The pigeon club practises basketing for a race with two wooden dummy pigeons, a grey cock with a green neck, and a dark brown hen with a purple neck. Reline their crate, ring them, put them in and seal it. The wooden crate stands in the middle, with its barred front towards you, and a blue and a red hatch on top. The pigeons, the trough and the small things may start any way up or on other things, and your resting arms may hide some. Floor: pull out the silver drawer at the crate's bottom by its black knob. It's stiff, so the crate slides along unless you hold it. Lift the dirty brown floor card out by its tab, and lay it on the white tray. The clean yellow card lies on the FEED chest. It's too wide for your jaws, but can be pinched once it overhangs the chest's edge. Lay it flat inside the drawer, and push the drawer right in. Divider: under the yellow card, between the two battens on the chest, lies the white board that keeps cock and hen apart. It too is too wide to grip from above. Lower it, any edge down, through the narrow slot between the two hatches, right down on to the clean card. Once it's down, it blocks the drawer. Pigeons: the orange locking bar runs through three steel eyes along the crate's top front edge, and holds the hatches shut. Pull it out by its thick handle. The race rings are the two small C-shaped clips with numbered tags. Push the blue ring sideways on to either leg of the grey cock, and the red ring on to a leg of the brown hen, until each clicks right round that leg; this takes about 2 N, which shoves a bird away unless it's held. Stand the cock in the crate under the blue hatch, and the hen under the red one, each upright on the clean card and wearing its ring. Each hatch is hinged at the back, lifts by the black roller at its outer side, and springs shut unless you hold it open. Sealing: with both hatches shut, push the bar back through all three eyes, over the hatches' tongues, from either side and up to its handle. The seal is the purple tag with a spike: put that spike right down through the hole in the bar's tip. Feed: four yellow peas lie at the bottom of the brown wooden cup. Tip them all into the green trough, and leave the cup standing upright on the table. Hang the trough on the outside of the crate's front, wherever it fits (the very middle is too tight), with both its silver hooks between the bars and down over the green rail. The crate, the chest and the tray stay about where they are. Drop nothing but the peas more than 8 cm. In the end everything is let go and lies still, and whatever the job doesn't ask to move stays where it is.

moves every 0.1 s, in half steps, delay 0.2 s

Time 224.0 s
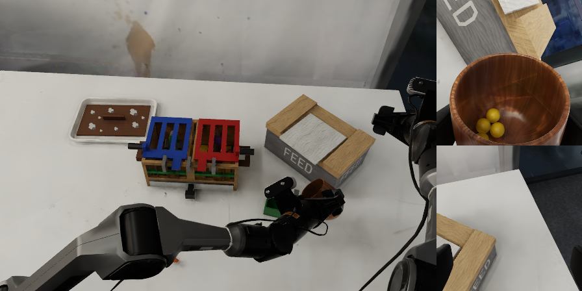C550 R599640381528559575594500465099 L563684363564542565561421491076

R500494500 L500494500
R500494500 L500492500
R500494500 L500492500
R500494500 L500492500
R500494500 L500494500
L500494500
L500494500
L500494500
L498494504489494487490
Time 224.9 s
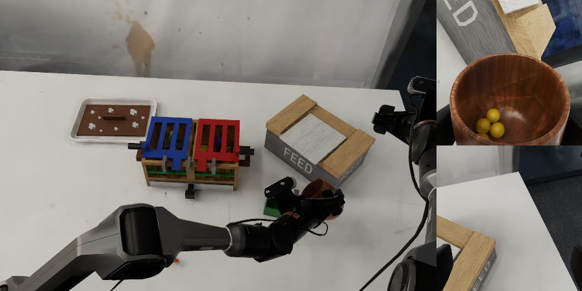C550 R599639381528559576594500465099 L563684363564542565561421491076

L494496506480488477490
L493498511471482468490
L491500511471482468490
L491498513469480468490
L491498511471480468490
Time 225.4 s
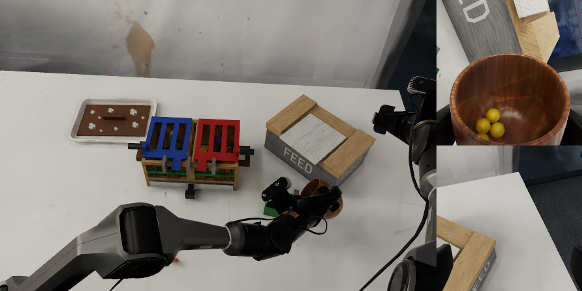C550 R599639381529559576594500465099 L562685365564541565549413507076

L489498511469482468490
L487498511469482466490
L487496511469482466490
L487494511469482468490
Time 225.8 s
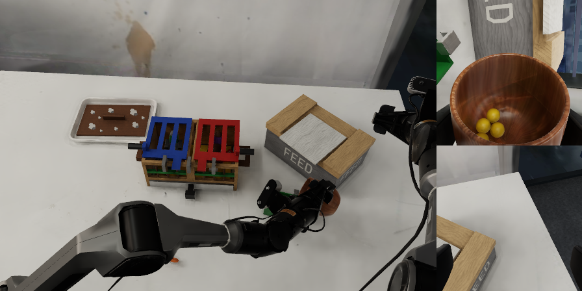C550 R599639381529559576594500465099 L560686367563542565531409528076

L487492509469482468490
L485492509471482468490
L485492509471482466490
L485492509471482466490
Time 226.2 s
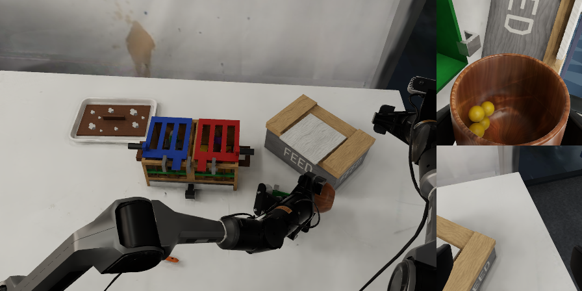C550 R599639381529559576594500465099 L558686368563542565511412546076

L487488509474484470490
L487486509478486476490
L489486507480488477490
L490486505480488479490
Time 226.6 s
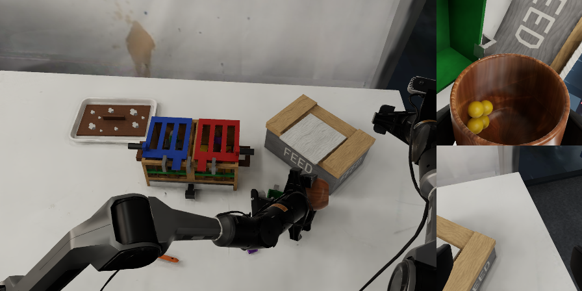C550 R599639381529559576594500465099 L555686370564541565491420560076

L490488505480488479490
L492490505480488479490
L490492505480488479490
L490492505480488479490
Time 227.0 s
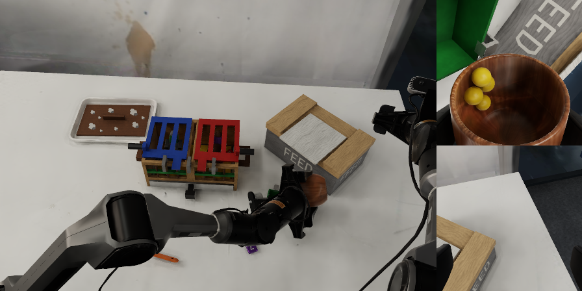C550 R599639381529559576594500465099 L554685371564541565478429567076

L488492505480488479490
L490492503480488479490
L490492503482490479490
L490492503482490479490
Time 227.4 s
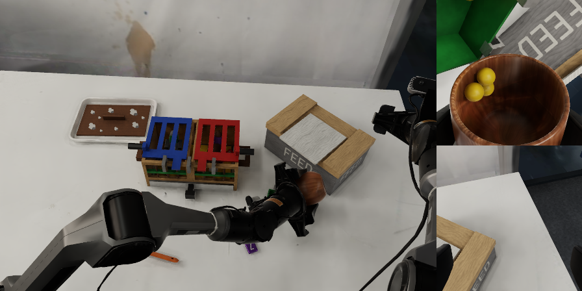C550 R599639381529559576594500465099 L553685371563542565465440572076

L490492503480490479490
L490490503480488479490
L494492502487492485490
L496494500493496492490
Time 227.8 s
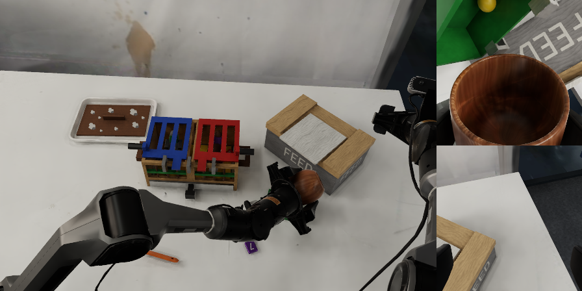C550 R599639381529559576594500465099 L551684372564542565454453575076

L498496500
L498496500
L498494500
L498494500
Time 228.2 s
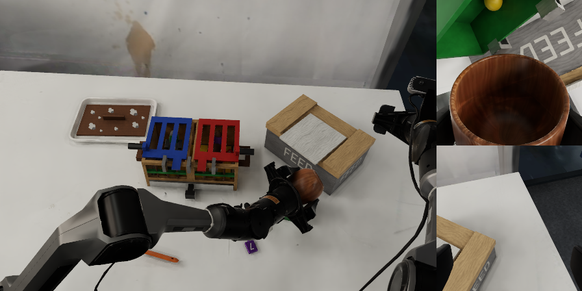C550 R599639381529559576594500465099 L551684372564542565451457576076

L498494500
L498494500
L498494500
L498496500
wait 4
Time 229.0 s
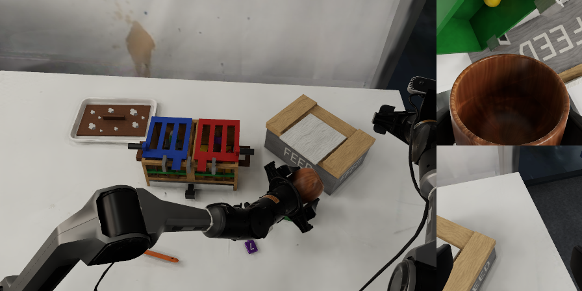C550 R599639381529559576594500465099 L551684372564542565451457576076

hold
L502500500511506511490
L506502498522512520490
L510504495530516528490
L514504495532518530490
L518506495533518532490
L517510493533518532490
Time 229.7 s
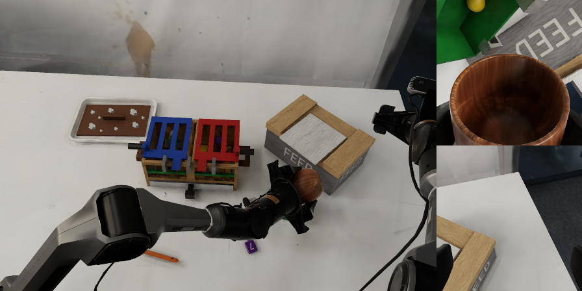C550 R599639381529559576594500465099 L551683372564541565464441573076

L517516489533518534490
L517518487533518532490
L519518486533518532490
L519514488533516532490
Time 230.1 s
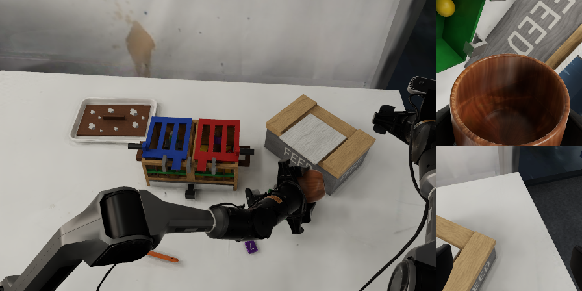C550 R599639381529559576594500465099 L554683371564541565484425564076

L519512488533518532490
L519510488533516532490
L515510491524512522490
L515508489524512522490
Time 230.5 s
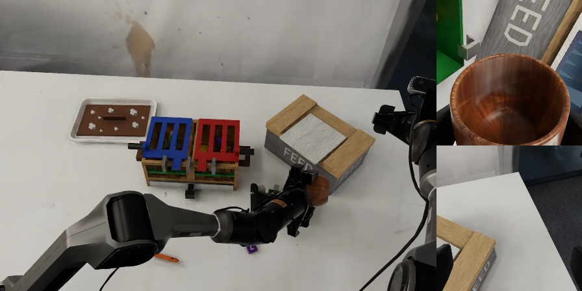C550 R599639381529559576594500465099 L556684370564541565505414550076

L515508489526514526490
L511508491522510520490
L510508493513504511490
L506510496
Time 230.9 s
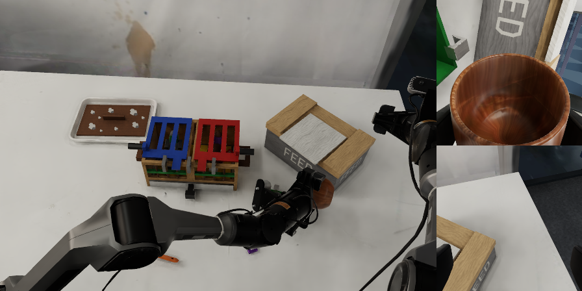C550 R599639381529559576594500465099 L558684369564541565520410538076

L504510496
L504508496
L504508496
L506510496
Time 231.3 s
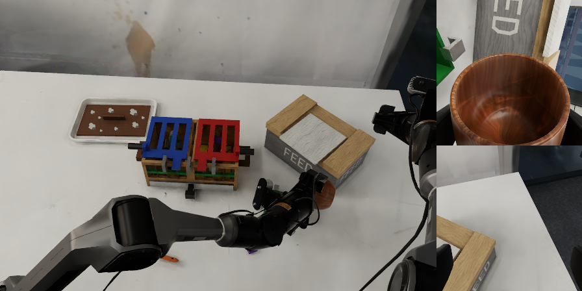C550 R599639381529559576594500465099 L558684369564541566521409536076

L506510496
L504510496
L504508496
L506508496
L504508496
L504508496
L509508491511506511490
L513506489522512522490
L490494479526512528490
L465486469526508528490
L441476466518500521490
L431462469513494515490
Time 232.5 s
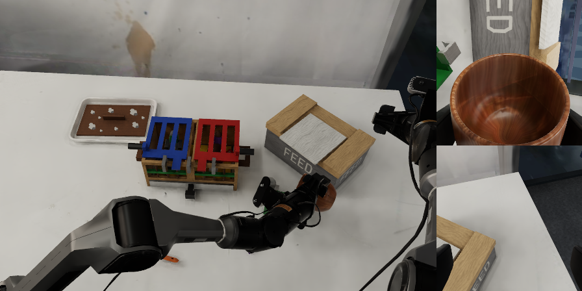C550 R599639381529559576594500465099 L556684366562542566535410524076

L426458474511492511490
L448472482508494505490
L447476484506494506490
L438478483507492508490
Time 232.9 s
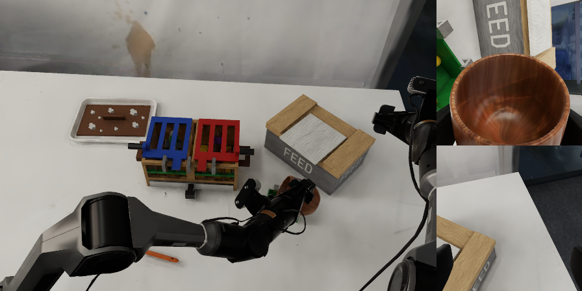C550 R599639381529559576594500465099 L545678362557543570542411520076

L426472480509490511490
L447478486507492508490
L443482490507492510490
L433484491509492511490
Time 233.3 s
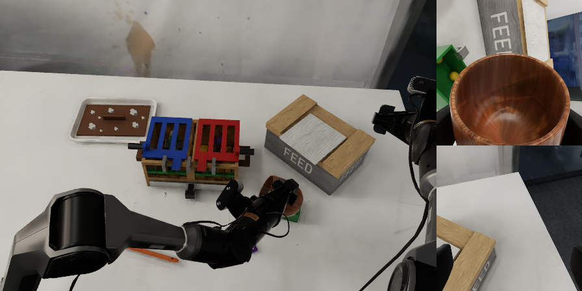C550 R599639381529559576594500465099 L534673360552543573545413519076

L419482490509490515490
L443484492507492511490
L442488497507490511490
L432490499507490513490
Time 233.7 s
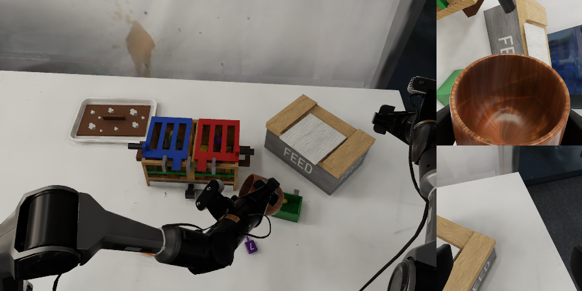C550 R599639381529559576594500465099 L523670359546544577550415518076

L418490500509488517490
L440492501507492513490
L438494505507490513490
L430496507507490515490
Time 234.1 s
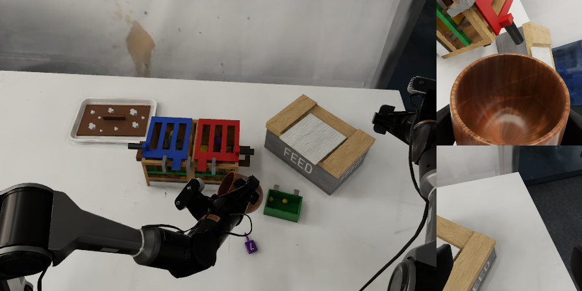C550 R599639381529559576594500465099 L512668359539545581555419518076

L417498511510488519490
L439498509507490515490
L437500513507490515490
L427500518505488518490
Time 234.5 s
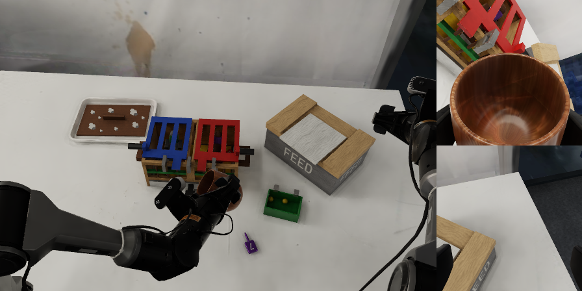C550 R599639381529559576594500465099 L501667359532545583561423518076

L411502521508486519490
L433502517505488516490
L433502519505488516490
L427504522506488520490
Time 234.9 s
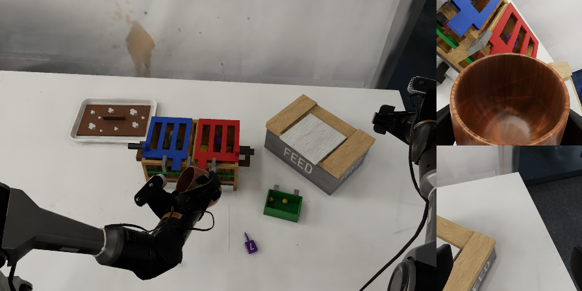C550 R599639381529559576594500465099 L490667362524545586566428520076

L414504525506486522490
L435504517505490518490
L435504517503490518490
L427504520504488520490
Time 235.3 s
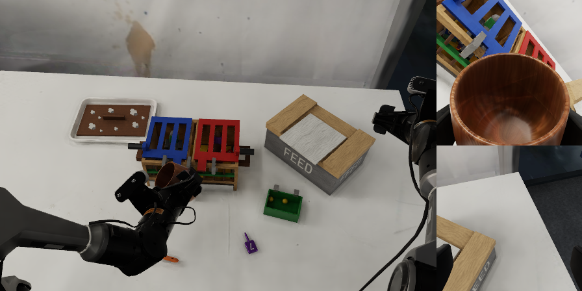C550 R599639381529559576594500465099 L478668365515545588572434522076

L414504525504486522490
L435504519503490518490
L435504517503490518490
L427504520502490520490
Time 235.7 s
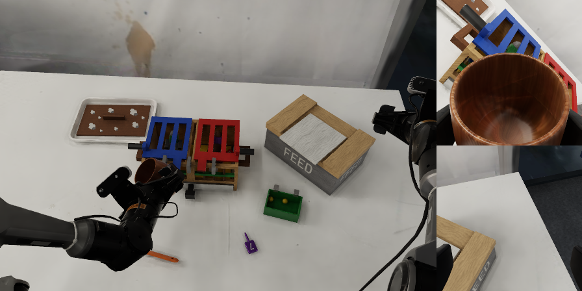C550 R599639381529559576594500465099 L467668368505546589576441526076

L414502525502488522490
L437502519503492518490
L441504517501492518490
L435504519502492520490
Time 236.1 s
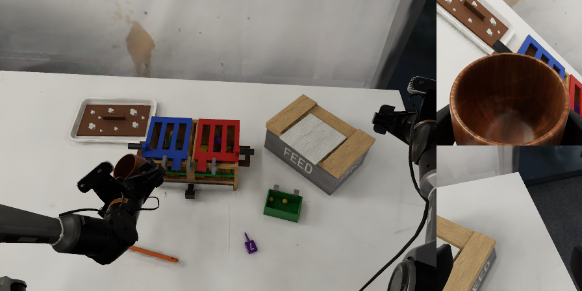C550 R599639381529559576594500465099 L455669371495546589580448531076

L420504524500492524490
L443502518499494518490
L445506518499496518490
L440508523497494518490
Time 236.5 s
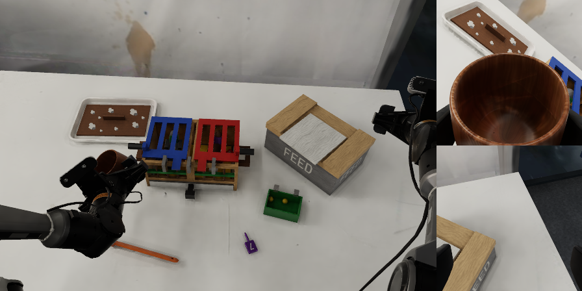C550 R599639381529559576594500465099 L443669374485545588582456536076

L426512528498494522490
L447508520497496516490
L450512524495496516490
L442516529495494518490
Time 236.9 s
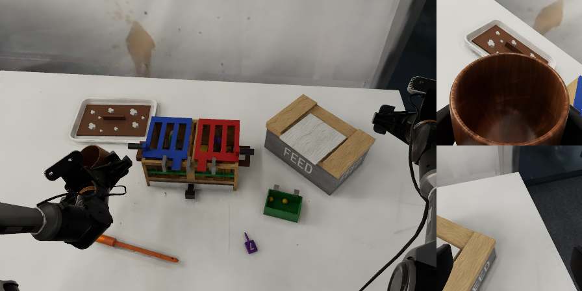C550 R599639381529559576594500465099 L432670378477544587584464540076

L431520536494492523490
L452520526493496519490
L456528532491498519490
L453534542491496519490
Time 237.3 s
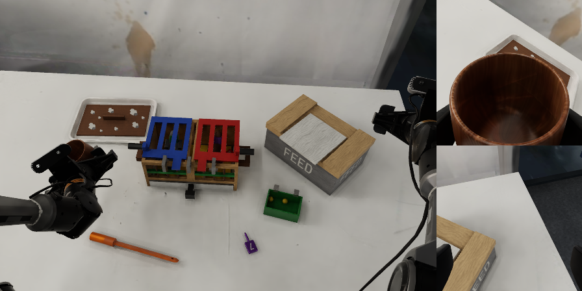C550 R599639381529559576594500465099 L421671382469543585585472546076

L446538552492494521490
L465526541495496514490
L472530546495496512490
L468538555495494514490
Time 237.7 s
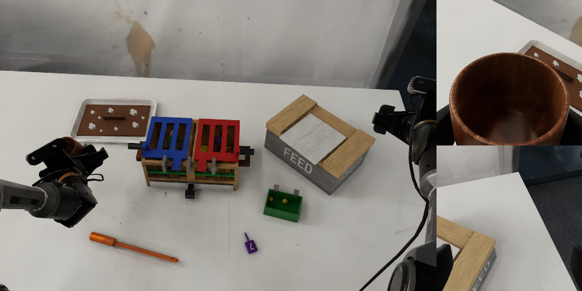C550 R599639381529559576594500465099 L413675388461543581585483549076

L461546565493492517490
L474534548495496512490
L478534550497496512490
L480538554497496514490
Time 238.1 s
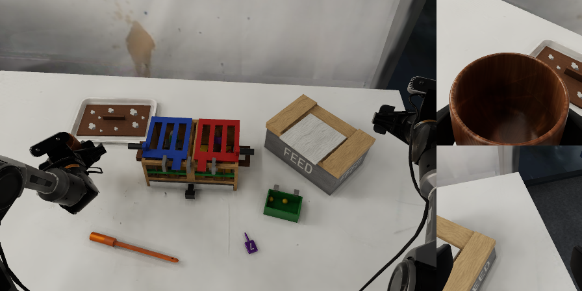C550 R599639381529559576594500465099 L408682396456544578584490553076

L480540558497494514490
L482536552497494512490
L487534539499496510490
L490534525499496508490
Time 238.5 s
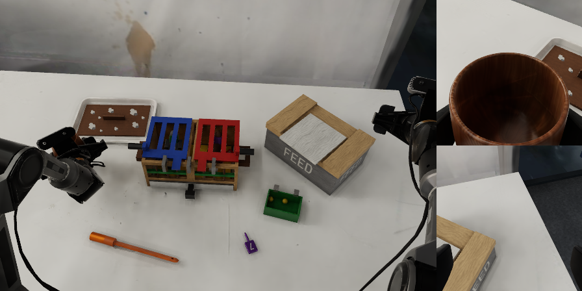C550 R599639381529559576594500465099 L405688405452544576583496555076

L491532517500498506490
L493526515
L495518510
L497516508
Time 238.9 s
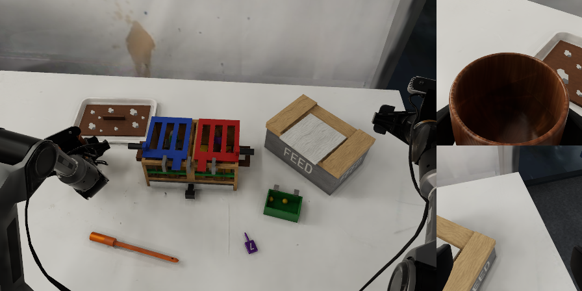C550 R599639381529559576594500465099 L404693407450544575583500556076

L497516508
L496516506
L498516506
L498516506
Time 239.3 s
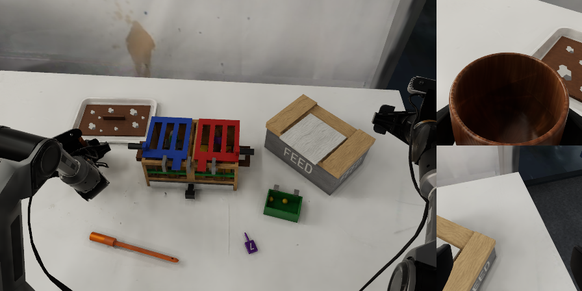C550 R599639381529559576594500465099 L404695408450544575583500556076

L498512506
L498508506
L498506506
L498504504
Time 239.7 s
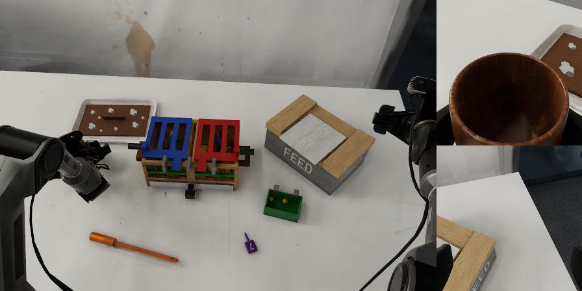C550 R599639381529559576594500465099 L404696408450543575583500556076

L500504502
L500504502
L500506502
L498504502
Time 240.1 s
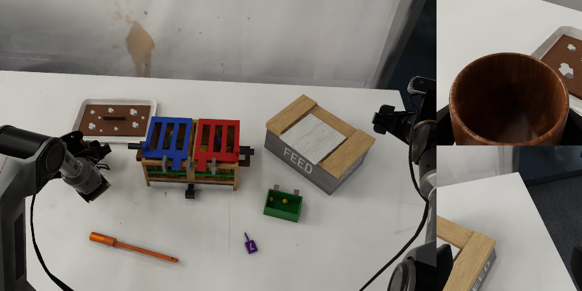C550 R599639381529559576594500465099 L404696408449543575583500556076

L500504502
L500506500
L500506500
L500504502
L500504500
L500506500
L500504502
R477520492507500510500 L500504502500498502525
R457538483514502519500 L500506500500498502525
R459538483514502519500 L500504500500498502520
R452542482514504523500 L500508498
R446544480518504523500 L500508498
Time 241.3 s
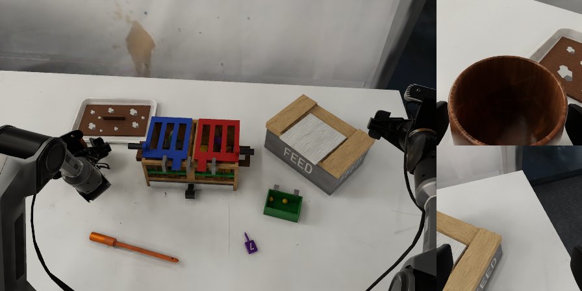C550 R595643378525557578593508464099 L404696409449542575583499556099

R450540482516504521500 L500508498
R448542480516506521500 L502508498
R444542478516506521500 L502508498
R438546475516506523500 L500508498
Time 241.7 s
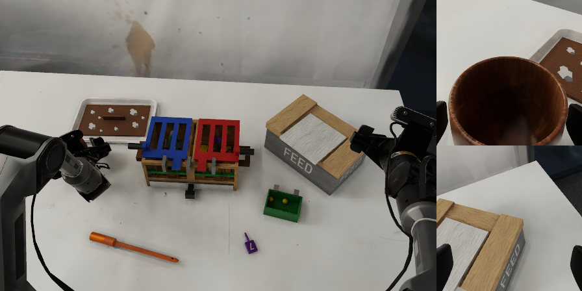C550 R586650375521552583591522464099 L404696409449542575583499556099

R454536480512506519500 L500508498
R454534480509504517500 L509502487
R446538476509504515500 L516496475
R438544473509504517500 L519492466
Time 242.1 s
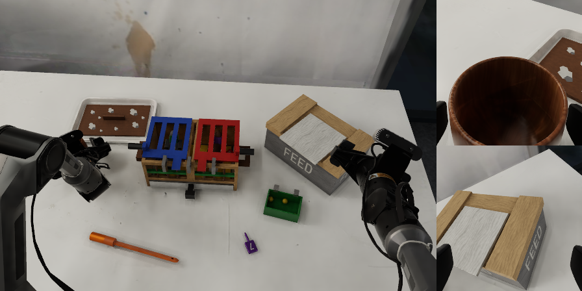C550 R577656371517548586587533464099 L403696409449542575583499556099

R458536477505504512500 L516490471
R460534477503502508500 L516484471
R452538476500498504500 L517480467
R440548471498496504500 L521476462
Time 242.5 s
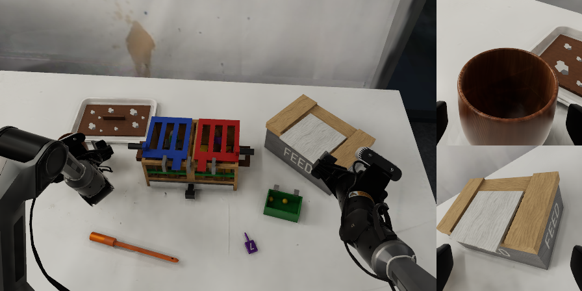C550 R567662368514546588584542466099 L406694405449542575583500556099

R460540477 L516482471
R462546477494500496500 L514478471
R456552475491498493500 L517472467
R446562470489496489500 L521468460
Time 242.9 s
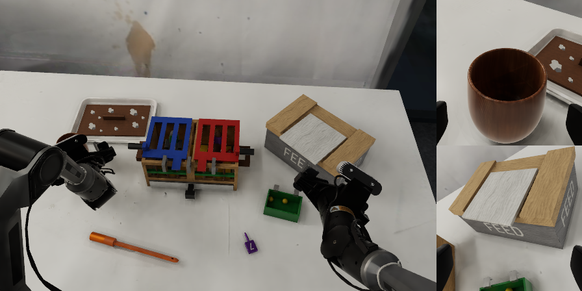C550 R558667364510545589584544469099 L409690400449542575582499557099

R464548477489498489500 L514478469
R468552476489498483500 L504490480
R466560475488496475500 L501498490
R462564475488494471500 L499500492
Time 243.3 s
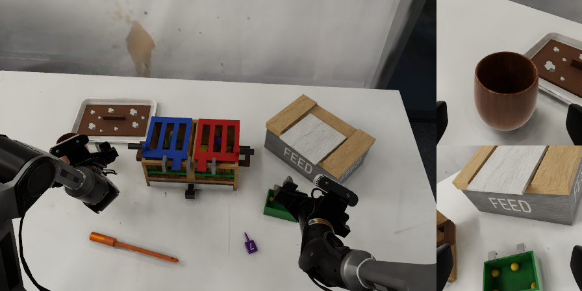C550 R549675361510548587587538469099 L412686396449542575582499557099

R466566475487496467500 L500502494
R470564478489496467500 L500502494
R477550484492498471500 L498500494
R481542493496498474500 L498502494
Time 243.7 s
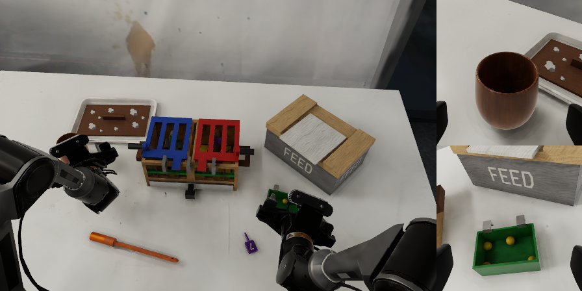C550 R542685357514552584594519472099 L412686396449542575582499557099

R486538499498500478500 L500502494
R490536501498500480500 L500502494
R492530501499500484500 L500502494
R496522500499502490500 L498502494
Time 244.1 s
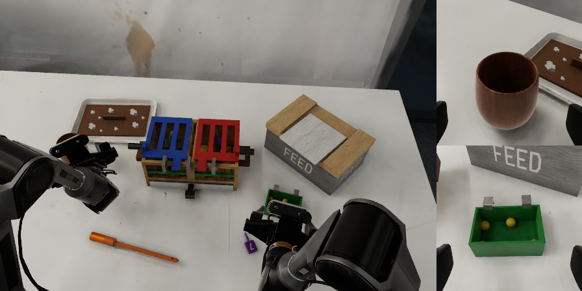C550 R538692356519551584597505474099 L412686396449542575582499557099

R500516506500502494500 L498502494
R505514510 L500502494
R507514511 L500502494
R507514515 L500502494
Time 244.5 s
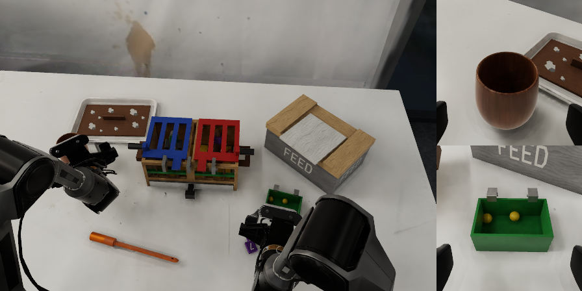C550 R537694356521551584597501475099 L412686396449542575582499557099

R507514515500500496500 L500502494
R505512512 L500502494
R504508506 L498502494
R504506504 L498502494
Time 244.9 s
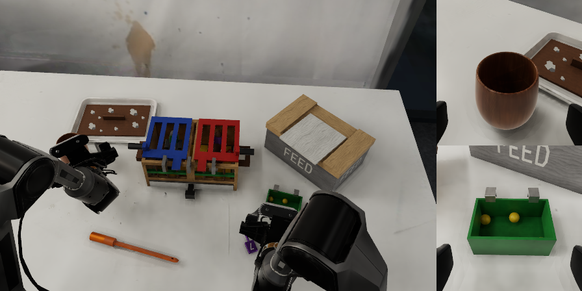C550 R538696358521551584597500475099 L412686396449542575582499557099

R504504504 L498502494
R504504502 L500502494
R504506502 L500502494
R504506502 L500502494
R504504502 L500502496
R504504502 L500502496
R504504502
R504504502
R504504502
R504504502
R502504502
hold
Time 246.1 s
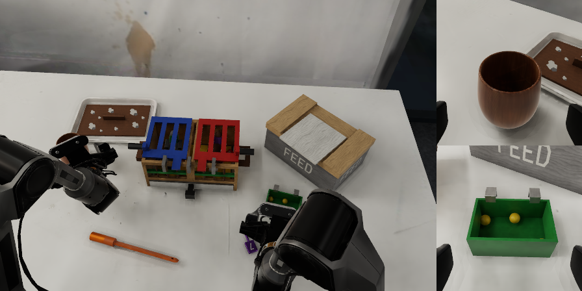C550 R538696359521551584597500475099 L412686396448541575582500557099

hold
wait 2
R505510518
R511520535500502500500
R509522541
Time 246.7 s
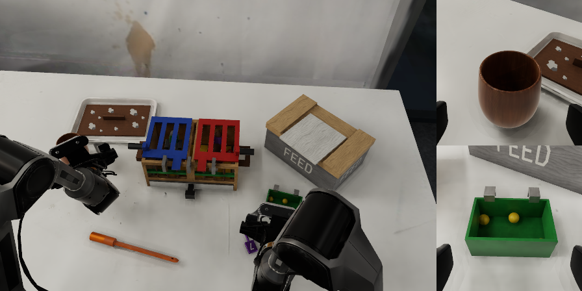C550 R539697360522551583597499475099 L412686395448541575582500557099

R507520540
R504516532
R504512526
R501508516
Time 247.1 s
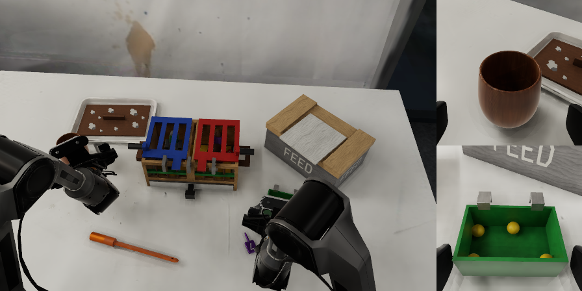C550 R540701366523551583596499474099 L412686395448541575582500557099

R501504508
R500500502500502502460
R500500500500502502460
R500500500500502502460
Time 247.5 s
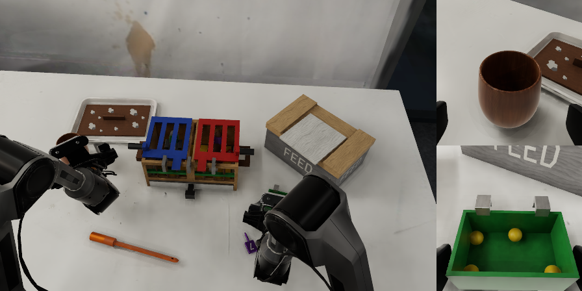C550 R541702368523551583597499474084 L412686395448541575582500557099

R500500500500500502460
R500500500500500500460
R500478498
R498458498
